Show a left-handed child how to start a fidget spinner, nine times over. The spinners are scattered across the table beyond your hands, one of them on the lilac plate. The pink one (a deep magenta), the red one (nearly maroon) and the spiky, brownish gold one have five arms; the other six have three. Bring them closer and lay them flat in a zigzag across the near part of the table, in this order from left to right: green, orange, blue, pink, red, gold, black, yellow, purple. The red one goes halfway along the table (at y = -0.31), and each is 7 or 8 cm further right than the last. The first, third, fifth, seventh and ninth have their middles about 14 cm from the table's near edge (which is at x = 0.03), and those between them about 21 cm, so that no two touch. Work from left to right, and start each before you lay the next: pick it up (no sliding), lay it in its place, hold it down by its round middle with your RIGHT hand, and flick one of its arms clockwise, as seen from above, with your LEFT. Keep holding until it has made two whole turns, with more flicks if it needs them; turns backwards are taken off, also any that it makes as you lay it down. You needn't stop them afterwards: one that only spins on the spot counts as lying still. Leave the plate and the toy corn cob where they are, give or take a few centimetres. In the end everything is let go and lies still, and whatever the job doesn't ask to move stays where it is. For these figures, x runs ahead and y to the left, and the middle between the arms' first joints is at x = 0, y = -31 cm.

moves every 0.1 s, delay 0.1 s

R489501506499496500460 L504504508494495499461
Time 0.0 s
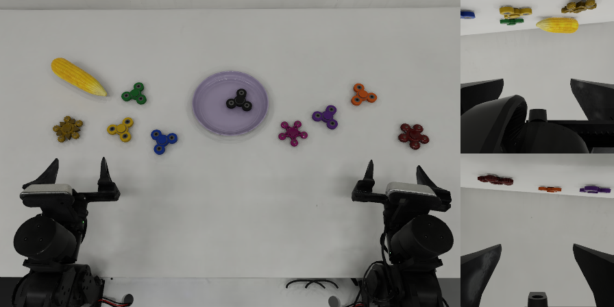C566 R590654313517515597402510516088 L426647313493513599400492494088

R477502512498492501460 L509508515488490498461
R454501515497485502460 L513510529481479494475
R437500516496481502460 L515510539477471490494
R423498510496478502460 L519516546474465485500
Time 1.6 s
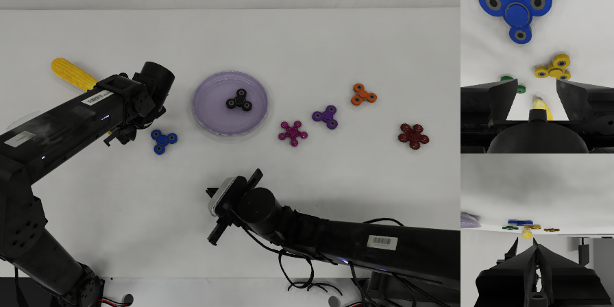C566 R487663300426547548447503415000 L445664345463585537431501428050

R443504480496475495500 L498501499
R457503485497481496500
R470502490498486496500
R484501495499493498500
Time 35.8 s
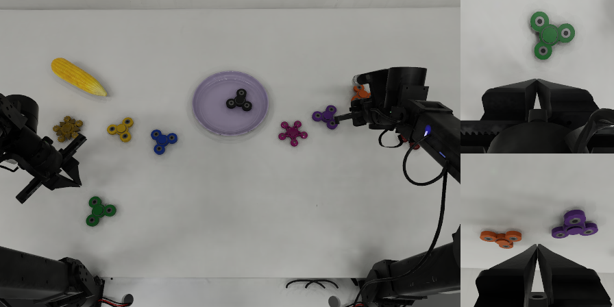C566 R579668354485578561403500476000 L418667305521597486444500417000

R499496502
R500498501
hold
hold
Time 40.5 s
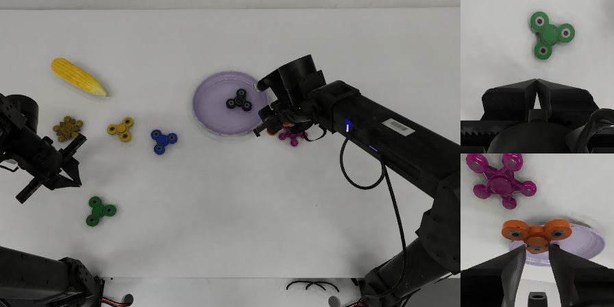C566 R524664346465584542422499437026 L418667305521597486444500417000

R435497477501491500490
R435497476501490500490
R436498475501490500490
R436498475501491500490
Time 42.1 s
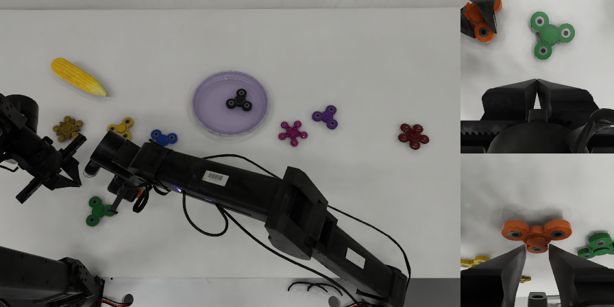C566 R443675311450584520462499408027 L418667305521597486444500417000

R498502503
R499500504
R499500504
R499500503
R499500503
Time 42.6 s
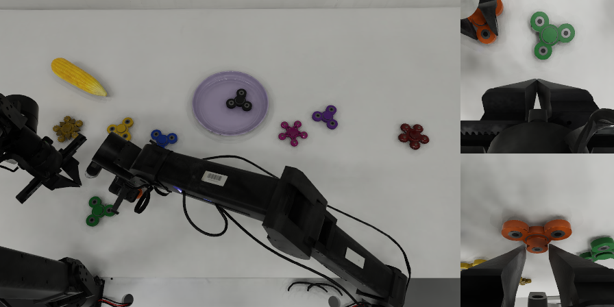C566 R443676312450584520462499408027 L418667305521597486444500417000

R499500502
hold
hold
hold
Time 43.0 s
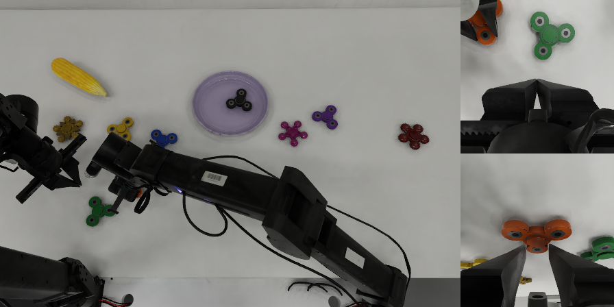C566 R442677312450584521461500408027 L418667305521597486444500417000

hold
R500500501500500500516
R500500501500500500516
R502488500501499502512 L508495500501500501500
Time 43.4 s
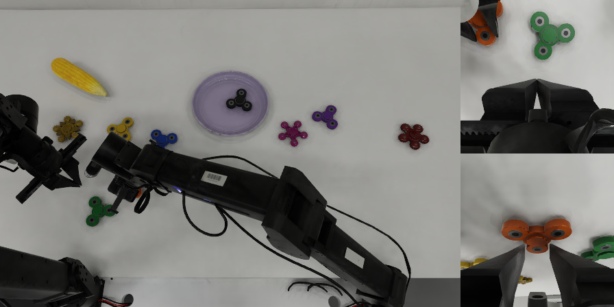C566 R442676312449584521461500408034 L418667305521597486444500417000

R504477499501499503500 L517489500
R518475496507498516500 L537491501503498504500
R532478492513497528500 L552496501503496505500
R525484495514496529500 L544504501503496505500
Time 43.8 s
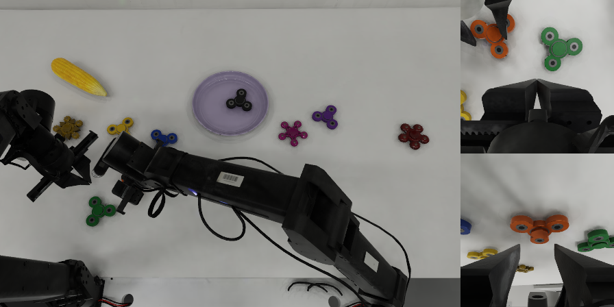C566 R448672311441577525461500408041 L428664305517598488443500418000

R513483498512497526500 L527509502502495504500
R503487499507497516500 L510507502501496503500
R499491499503498507500 L502503502501497501500
R498494499501498503500 L499502501
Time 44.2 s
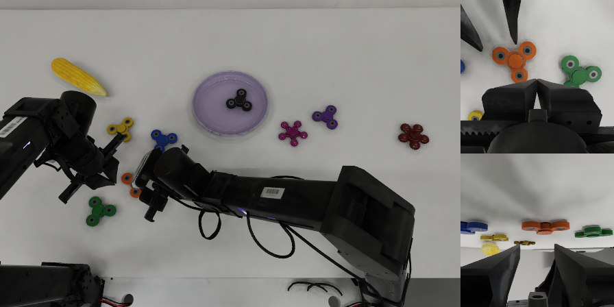C566 R454668310424557531463501407041 L438666305514599491445500416000

R500497498
R500498498
R500498498
hold
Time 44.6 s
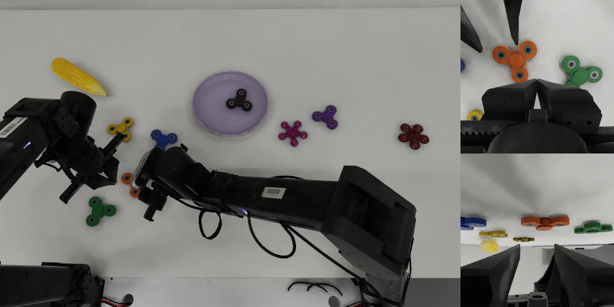C566 R453667310422555531464501407041 L438666305514599491446500416000

hold
hold
hold
R494500500500500500460 L500508493
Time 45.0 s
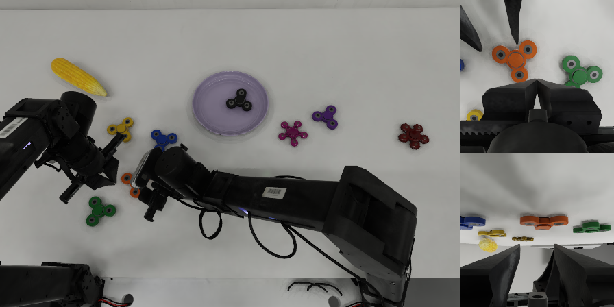C566 R453667310422555530464500407041 L438666305514599491446500416000

R489500500501500500460 L501516487
R485504500500500499473 L501518491
R486507499500501499493 L501517499
R489512499 L501510503
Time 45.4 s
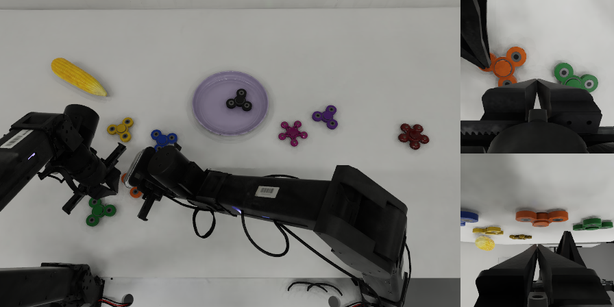C566 R449667310421554530465501406000 L438672301514599490447499415000

R492514501 L501504502
R495514501
R497511501
R498510501
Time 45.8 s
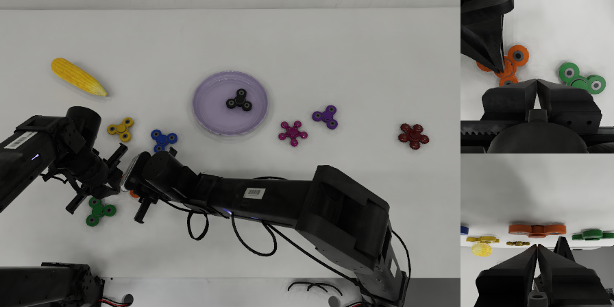C566 R447672310422555530465501406000 L438673302514599491447500415000

R500512501
R500509500
R501506500
R502506500
